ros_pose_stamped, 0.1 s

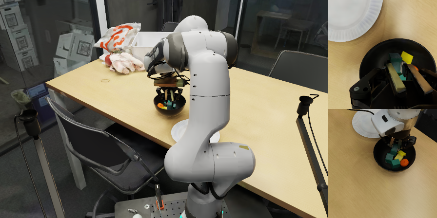R 627 18 63, -7 -1 -100, 28 96 -3, 26. Camera -515 197 842, 81 -11 -57, -13 -99 -1
pose: {position: {x: 0.6267, y: 0.0176, z: 0.0631}, orientation: {x: -0.143, y: -0.989, z: 0.011, w: 0.032}}
gripper: {position: 0.0259}

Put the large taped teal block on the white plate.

pose: {position: {x: 0.6214, y: 0.0157, z: 0.1167}, orientation: {x: -0.165, y: -0.986, z: 0.010, w: 0.036}}
gripper: {position: 0.0000}
